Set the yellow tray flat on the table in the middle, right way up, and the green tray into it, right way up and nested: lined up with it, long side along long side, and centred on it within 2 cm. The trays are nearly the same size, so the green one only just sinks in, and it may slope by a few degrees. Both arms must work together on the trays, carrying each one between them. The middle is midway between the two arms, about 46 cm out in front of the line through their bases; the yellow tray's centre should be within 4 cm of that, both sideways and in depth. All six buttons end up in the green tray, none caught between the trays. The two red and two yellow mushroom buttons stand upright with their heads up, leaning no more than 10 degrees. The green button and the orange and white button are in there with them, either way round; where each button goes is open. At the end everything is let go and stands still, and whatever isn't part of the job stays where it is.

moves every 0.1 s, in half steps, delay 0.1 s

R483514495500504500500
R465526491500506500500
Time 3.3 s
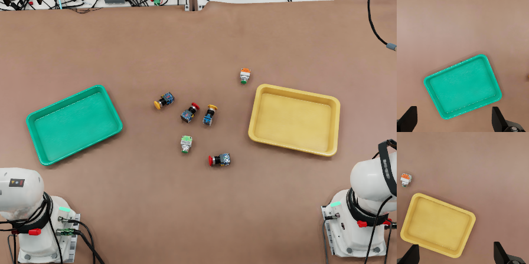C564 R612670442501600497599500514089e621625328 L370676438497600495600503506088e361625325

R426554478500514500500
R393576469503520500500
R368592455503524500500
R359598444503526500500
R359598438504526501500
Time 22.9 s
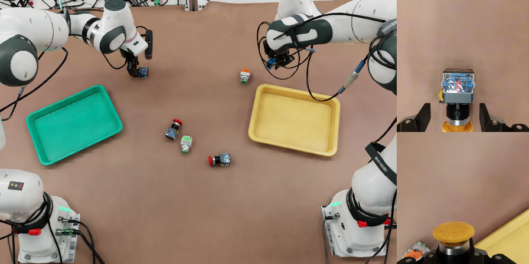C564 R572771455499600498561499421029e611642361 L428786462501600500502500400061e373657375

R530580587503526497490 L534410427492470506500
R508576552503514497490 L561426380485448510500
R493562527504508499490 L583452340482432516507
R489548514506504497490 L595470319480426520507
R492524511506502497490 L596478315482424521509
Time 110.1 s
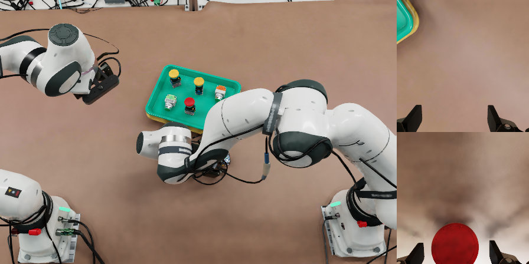C564 R518791359576564506489503599080e554670337 L406740407491598519423505437079e362624298

R514492505507496504460
R517494503506498503460
R518496498503498500460
R518502495501500499460
R514506497499500499460
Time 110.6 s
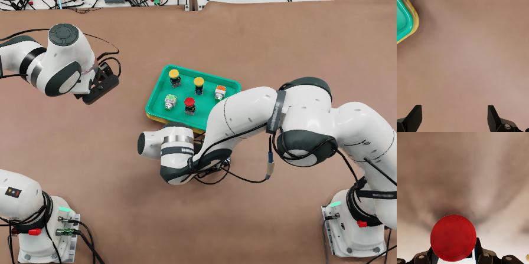C564 R519789360575566510488500599042e556667336 L406740407491598519423505437079e362624298

R508508500499500499460
R501482501499500499460
R501458501499500499460
R495412514495498511490
R490372527488498524490
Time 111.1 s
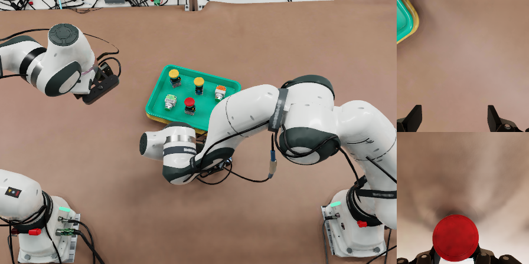C564 R519785361573567509488500599042e562660337 L406740407491598519423505437079e362624298

R482358550478494548490
R480362567468490567490
R484396574464488580490
R493428574464486583490
R491462569466484584490
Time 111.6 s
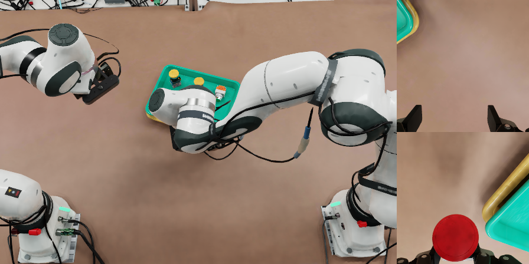C564 R513766376536593500480508598042e580642338 L406740407491598519423505437079e362624298

R484486565469484584490
R475496565470482585490
R467498571474482587490
R461498577477482587490
R460496578483484584490
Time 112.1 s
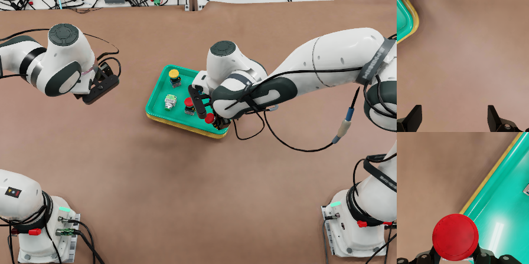C564 R511766388488598484466511593042e596633340 L406740407491598519423505437079e362624298

R464494560490488562490
R457514559491488558490
R446536556491488561490
R444554543492490548490
R452566537493494533490
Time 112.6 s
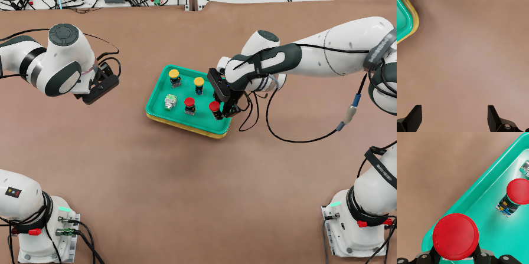C564 R510770397455586476457502590042e601635348 L406740407491598519423505437079e362624298

R452560529495498520490
R444544523497498517490
R442520522499498516490
R448502522500500514490
R452492523499500513490
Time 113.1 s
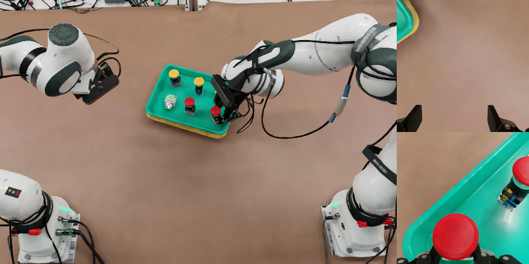C564 R510780397453584475456502590042e600641357 L406740407491598519423505437079e362624298

R455488523499500513490
R458488523499500513490
R458488523499500513490
R462492519499498510490
R471496516499498507490
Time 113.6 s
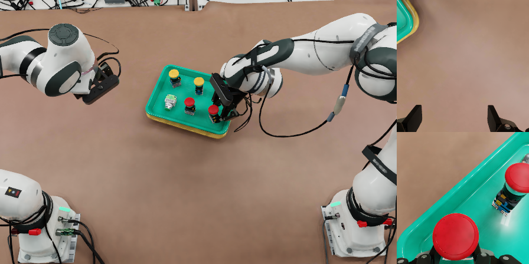C564 R506779400449582475457500590042e600642358 L406740407491598519423505437079e362624298

R480500509
R489500503
hold
R503498497
R506496497
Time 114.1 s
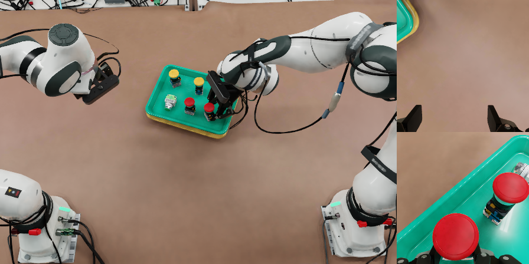C564 R503779400448581474456500590042e599644360 L406740407491598519423505437079e362624298

R507496498
R508496500
R508496500
R506494500
R504494499
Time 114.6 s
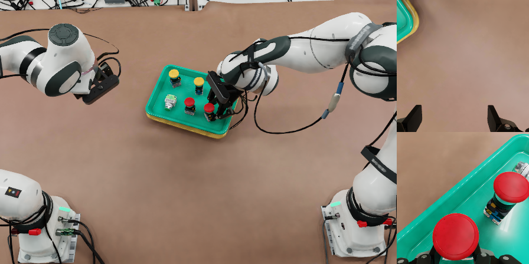C564 R504779401448581474456500590042e599644360 L406740407491598519423505437079e362624298

R504494496
R504496496
R504498496
R507500496
R507502496
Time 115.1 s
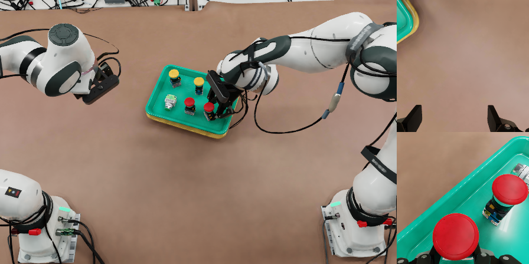C564 R504778401448581475456500590042e599643359 L406740407491598519423505437079e362624298

R507502496
R504502496
hold
hold
hold
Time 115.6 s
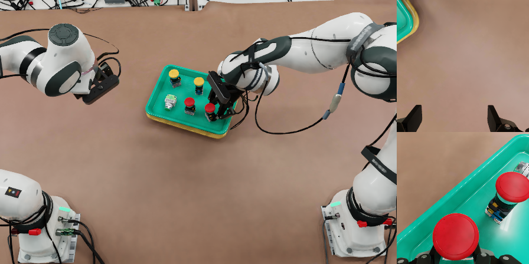C564 R504779400448582474456500590042e599643359 L406740407491598519423505437079e362624298

hold
R497506503
R497512503
R497512503
R497512503
R496514504499502501539
R496514504499502501539
R496514504500502500539
R496514504500500500531
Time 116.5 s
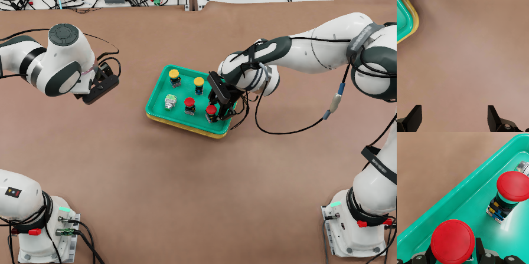C564 R505779400448582474457501590063e599643359 L406740407491598519423505437079e362624298

R507494510500500500517
R517476514
R536444524
R551414530
R567392532
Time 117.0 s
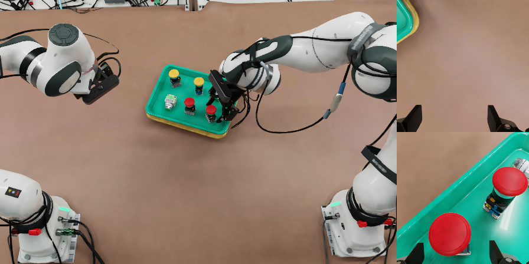C564 R507776403447581475458501591080e601641357 L406740407491598519423505437079e362624298

R578382531
R601390520505498486500
R618402511512496473500
R639422501521498453500
R653434492526500439500
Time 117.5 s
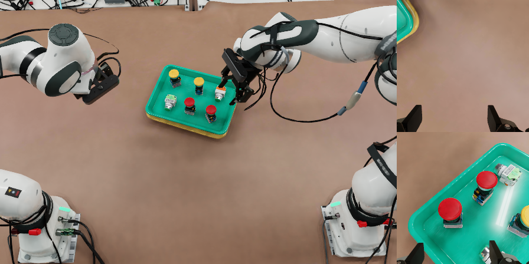C564 R522758410453586478456499590080e607632345 L406740407491598519423505437079e362624298

R636448487523500442500
R613458484521502450500
R575474486515502467500
R547488492508502480500
R530498495504500487500
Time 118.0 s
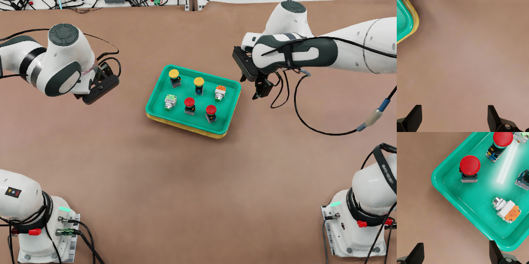C564 R539750409477597490457499590080e611626330 L406740407491598519423505437079e362624298

R523502500503500491500
R518502501501500493500
R516500501501500493500
R510498501501500493500
R507498498
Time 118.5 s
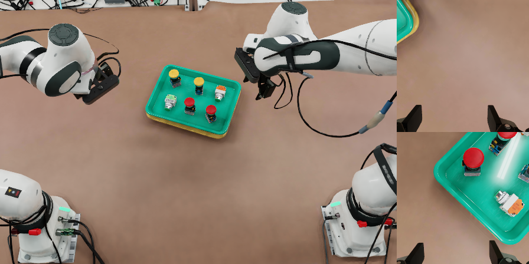C564 R541751409480597490457500590080e611626329 L406740407491598519423505437079e362624298

R501496499
R501496499
R500494500
R501496501
hold
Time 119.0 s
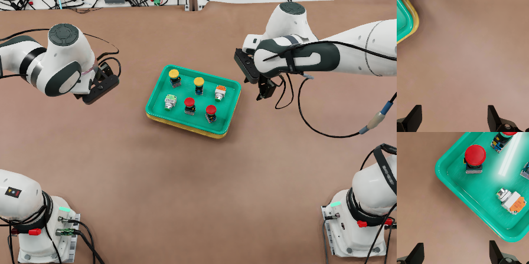C564 R541751409481598490456501590080e611626329 L406740407491598519423505437079e362624298

hold
hold
hold
hold
hold
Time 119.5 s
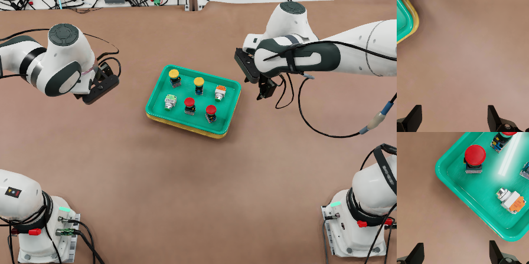C564 R541750409481598490457500590080e611626328 L406740407491598519423505437079e362624298

hold
hold
hold
hold
hold
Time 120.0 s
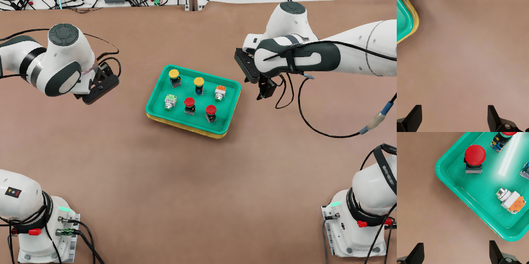C564 R541750409481598490457500590080e611626328 L406740407491598519423505437079e362624298

hold
hold
hold
hold
hold
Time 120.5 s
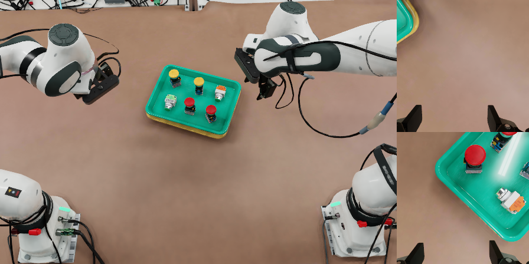C564 R541750409481598490457500590080e611626328 L406740407491598519423505437079e362624298

done
